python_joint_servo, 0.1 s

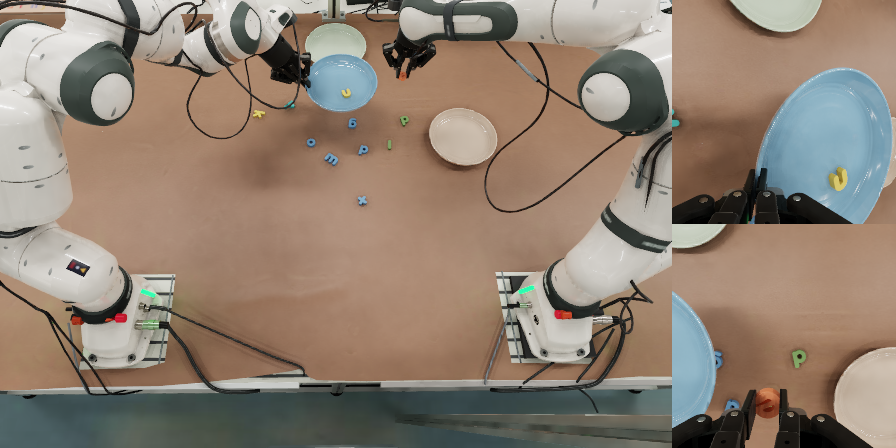R joints 25 22 7 -100 -2 124 32, 558 -175 199, 0 4 -100, 1 -100 -4, 23. L joints -23 31 -10 -101 -38 142 -2, 573 83 144, 0 -52 -85, -1 -85 52, 5. Camera -264 29 1087, 40 -2 -92, -2 -100 1
right.servo_j([0.429, 0.377, 0.127, -1.747, -0.027, 2.156, 0.558])
right.gripper.move(0.023)
left.servo_j([-0.394, 0.536, -0.170, -1.769, -0.660, 2.471, -0.033])
left.gripper.move(0.005)

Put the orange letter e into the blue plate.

right.servo_j([0.530, 0.603, 0.121, -1.397, -0.091, 2.008, 0.683])
right.gripper.move(0.000)
left.gripper.move(0.000)
